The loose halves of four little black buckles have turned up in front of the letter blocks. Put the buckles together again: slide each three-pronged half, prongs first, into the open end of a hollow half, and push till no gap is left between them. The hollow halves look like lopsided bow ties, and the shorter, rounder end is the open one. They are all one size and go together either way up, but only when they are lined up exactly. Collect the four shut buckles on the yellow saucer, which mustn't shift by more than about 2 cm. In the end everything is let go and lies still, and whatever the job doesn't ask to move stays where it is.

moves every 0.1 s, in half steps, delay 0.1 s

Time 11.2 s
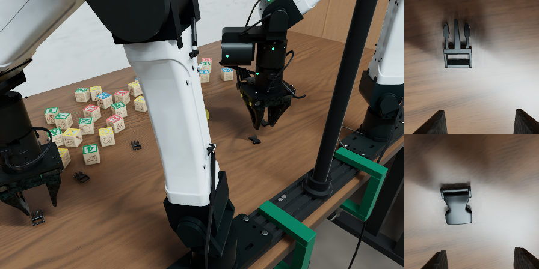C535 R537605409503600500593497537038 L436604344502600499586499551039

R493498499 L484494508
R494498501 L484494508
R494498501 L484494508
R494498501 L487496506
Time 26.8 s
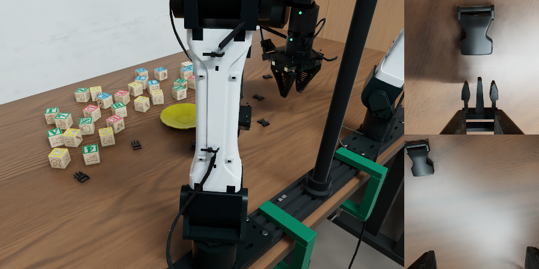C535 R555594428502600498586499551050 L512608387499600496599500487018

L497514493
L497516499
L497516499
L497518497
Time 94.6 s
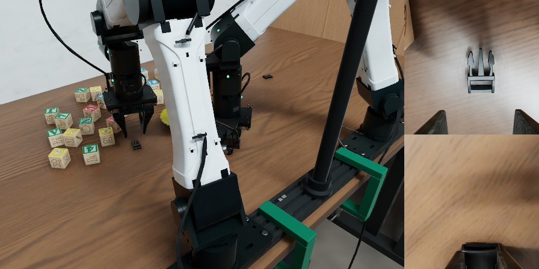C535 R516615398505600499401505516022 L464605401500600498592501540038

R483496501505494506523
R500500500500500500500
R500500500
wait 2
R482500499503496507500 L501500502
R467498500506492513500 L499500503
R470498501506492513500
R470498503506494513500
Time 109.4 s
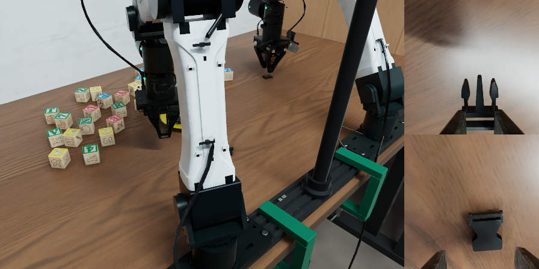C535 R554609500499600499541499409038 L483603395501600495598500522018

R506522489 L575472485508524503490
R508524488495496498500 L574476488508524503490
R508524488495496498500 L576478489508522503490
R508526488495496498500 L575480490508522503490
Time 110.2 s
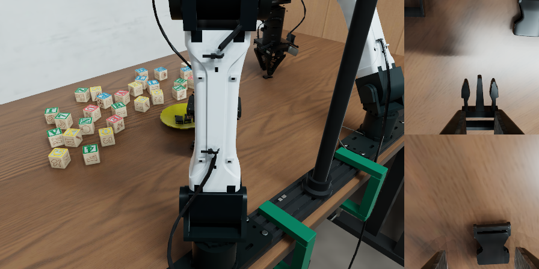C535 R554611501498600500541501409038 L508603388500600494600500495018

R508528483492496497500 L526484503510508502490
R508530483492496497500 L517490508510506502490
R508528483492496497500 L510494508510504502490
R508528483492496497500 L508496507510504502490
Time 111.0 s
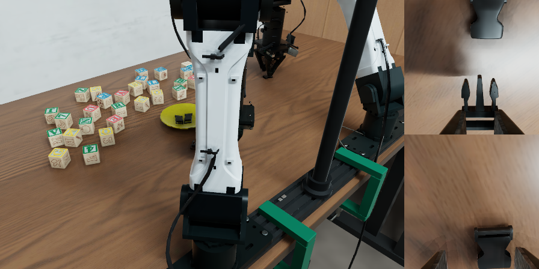C535 R554612501498600501541502409038 L514607387500600497599500490018

R508526483492498497500 L505496506503506503490
R506524484492498497500 L503492507503504503490
R508524483491498495500 L502492508
R508524483492498497500 L500490509505502502490
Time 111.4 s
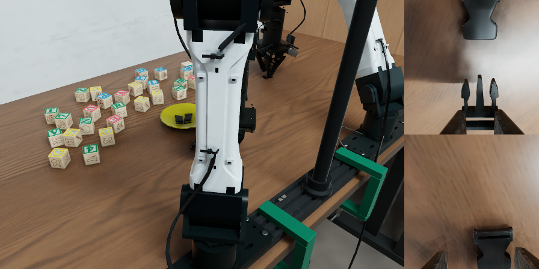C535 R554613501498600501541502409038 L515608386500600497599500488018

R506524484492498497500 L500490509505502502490
R508524483492498497500 L500490509
R508524483492498497500 L500490509
R508524483492498497500 L500490509
R506524484492498497500 L500490509
R506524484492498497500 L500490509
R505520487492498497500 L500490509
R505520487492498497500 L500490509
R506520489492498497500 L500490509
R506520489492498497500 L500490509
R504520489492498497500 L500490509
R504518489494498496500 L500490509
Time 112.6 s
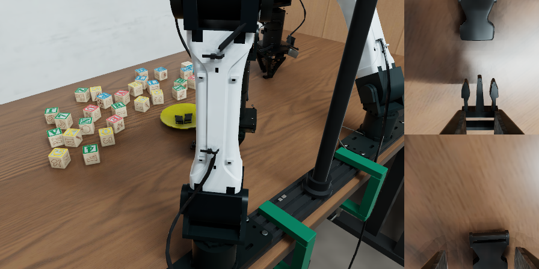C535 R554613500498600500541501409038 L515608386500600497599500488018

R504516489495496498500 L500490509
R504516489495498498500 L499492507
R504516489495498498500 L499494507
R504516489495498498500 L500496504
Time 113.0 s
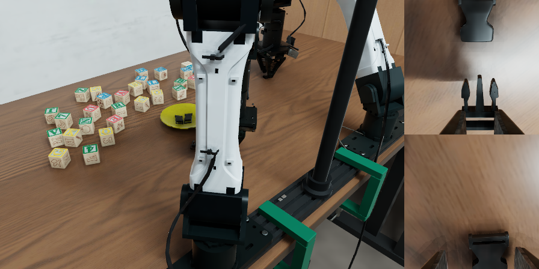C535 R554613500498600500541501409038 L515607387500600498599500488018

R504516489494498496500 L500496504
R504516489494498496500 L500496504
R504516489495498498500 L500496504
R504516489495498498500 L500496504
R504516489495498498500 L500496504
R504516489495498498500
R504516489494498496500
R504516489494498496500
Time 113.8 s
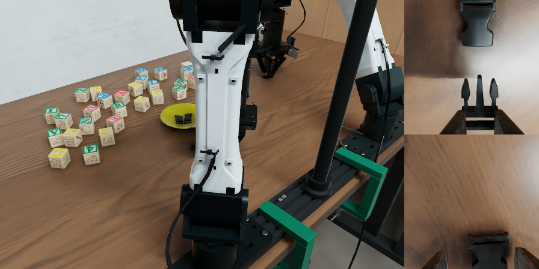C535 R554614500498600500541501409038 L515606387499600499599500488018

R504516489495498498500 L499500498
R504516489495498498500
R504516489495498498500
R504516489495498498500
R503516488492498497500
R504516489495498498500
R504516489495498498500
R504516489495498498500
R504516489495498498500
R503516488493498499500
R503516488493498499500
R504516489495498498500
R504516489495498498500
R503516488493498499500
R503516488493498499500
R504516489495498498500
R504516489495498498500
R505518487495498498500 L497512495494502501490
R506522484495498498500 L496522491490506502490
R506522484493498499500 L496532491492506502490
R504518485495498498500 L497538493492504502490
R503516488495498498500 L497534493494504501490
R503514488495498498500 L495536485492504502490
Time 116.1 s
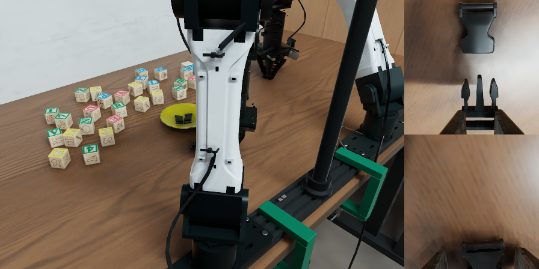C535 R554615499498600500541500409038 L515608388499600499599501487018

R502512490495498498500 L496538482492504502490
R502512490495498498500 L497536479489504501490
R502510490 L496536478489504501490
R501508493 L495536480491504500490
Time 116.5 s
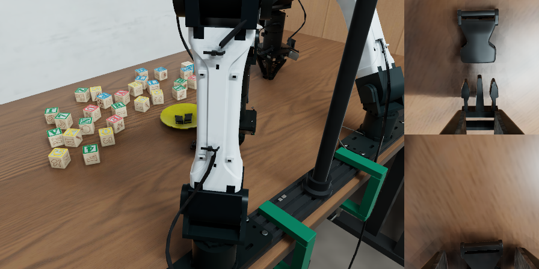C535 R555615499499600500541500409038 L515610389499600499599501487018

R502506495 L497534479491504500490
R499504498 L497532479489504501490
R499504498 L497528479489504501490
R499504498 L498526481492502502490
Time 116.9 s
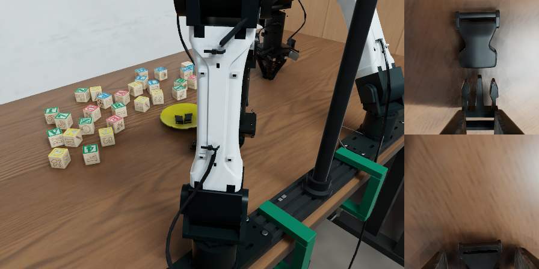C535 R555615499499600499541500409038 L515612389499600498599501486018

R498504501 L498524481492502502490
R498504501 L496524482492502502490
R498504501 L495524480492502502490
R498504501 L495522480491502500490
R498504501 L495522480491502500490
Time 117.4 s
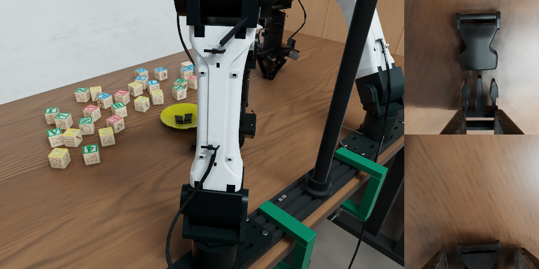C535 R555615499499600499541499409038 L515612389499600499599501486018

R498506501 L498522481491502500490
R498504501 L498522481491502500490
R499504498 L498522481492502502490
R499504498 L498522481491502500490
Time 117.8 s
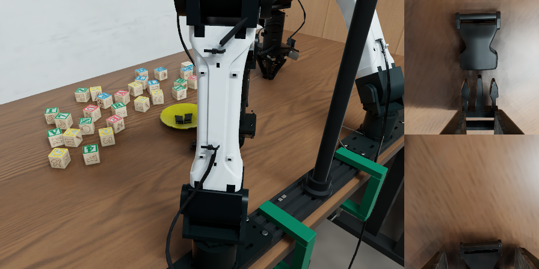C535 R555615499499600499542499409038 L515612389499600499599501486018

R499504498 L497522479491502500490
R499504498 L497522479491502500490
R499504498498498501462 L498522481491502500490
R499504498498498501462 L498522481491502500490
R500506496498498501483 L498522481491502500490
R501504497498500501483 L498522481491502500490
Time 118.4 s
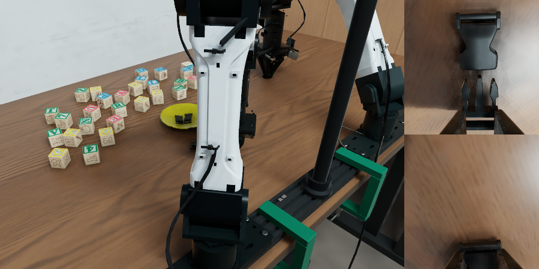C535 R554615499499600499542499409018 L515612389499600499599501486018

R500504496498500501483 L498522481491502500490
R498504496 L499520483494504501490
R500504496 L499512489
R501504497 L500506496
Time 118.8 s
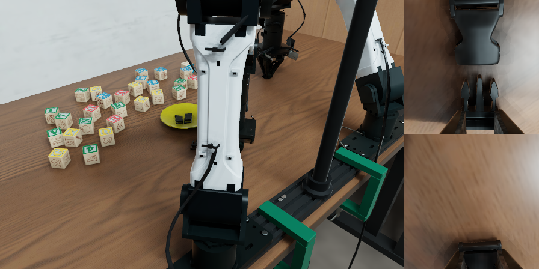C535 R554615499499600499542499409018 L515614387499600496599501486018

R501504497 L500504496
R498504496 L500504496
R500504496 L500504496
R501504497 L500504496
R500504496 L500504496
R500474496498496501490 L500504496
R500444496498490501490 L500504496
R496434502501488502490 L500504496
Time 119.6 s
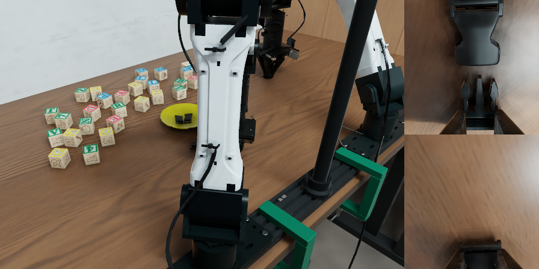C535 R555614498500600496543496410018 L515614387498600496599501485018

R494426496507476506490 L500504496
R499420478509464505490 L500504496
R503428454510456507490 L500504496
R507442433510450507490 L500504496
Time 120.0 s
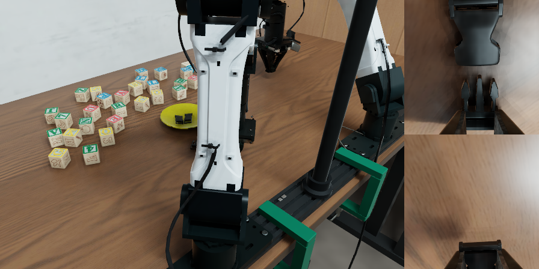C535 R556607496501600494553494416018 L515614387498600496599501485018

R509480428506454504490 L500504496
R501508436503458503490 L500504496
R498508457502424504490 L500504496
R496496473502388504490 L500504496
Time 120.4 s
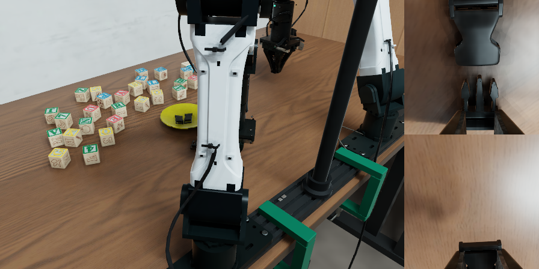C535 R558606487501600495571495429018 L515614387498600496599501485018

R492482488505358506490 L499504489
R491480491505344506490 L497504484
R491480491505336506490 L498504481
R491480491505332506490 L497504479
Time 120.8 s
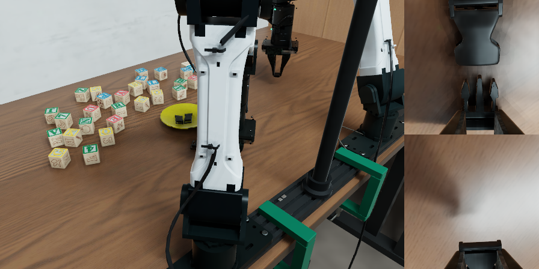C535 R559607486502600494599497485018 L515614387499600497599501485018

R493494490505378506490 L497504479
R493508490505424506490 L498504481
R494516487504460505490 L499504487
R494516487503478503490 L500504491
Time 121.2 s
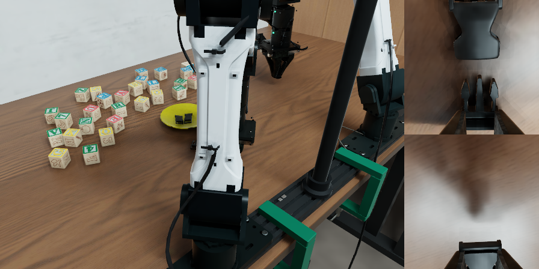C535 R558609486502600495592500540018 L515614386499600498599501485018

R493516485501488502490 L501504493
R495510485501494502490 L499504494
R495514485 L500504496
R496518482 L501504497
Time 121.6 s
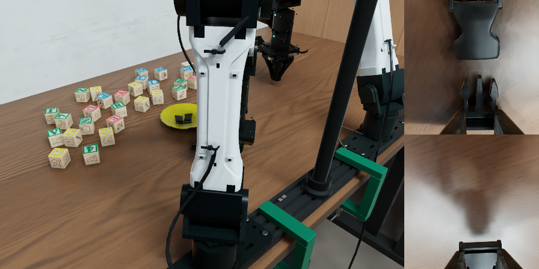C535 R558611487501600497589500545018 L515614386499600498599501485018

R494520483 L502504499
R496522482 L500504500
R496524482 L501504502
R497522479
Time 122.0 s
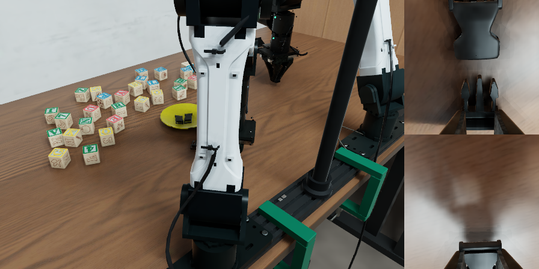C535 R558612487500600499589500545018 L515614386499600497599501484018

R497516479495496498490
R497512479
R496510482
R496510482
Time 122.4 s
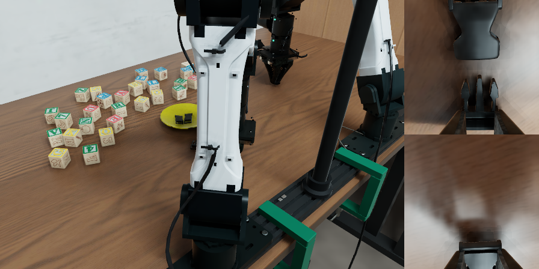C535 R558614487501600498589500545018 L515614386499600497599501484018

R496508482
R496508482
R497508484
R497508484
R496508482
R496508482
R497508484
R497508484
R496508482497496499533
R497508484497498499533
R496508482497498499523
R496508482
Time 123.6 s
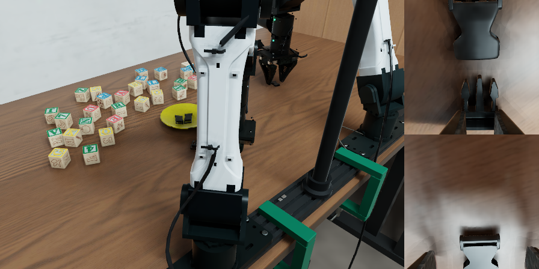C535 R558614487501600498589500545050 L515614386499600497599501484018

R496508482
R496508482
R497508484
R498506486
R498504492
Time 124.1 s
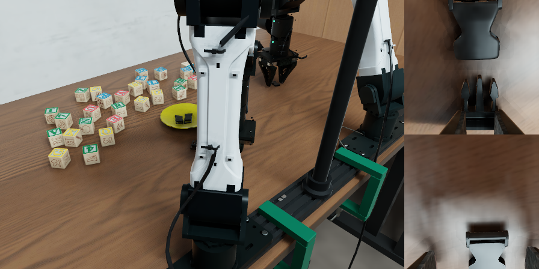C535 R558614485501600497589500546050 L515614386499600497599501484018

R498502496
R498470496501506502500
R498440496501512502500
R495432503503512503500
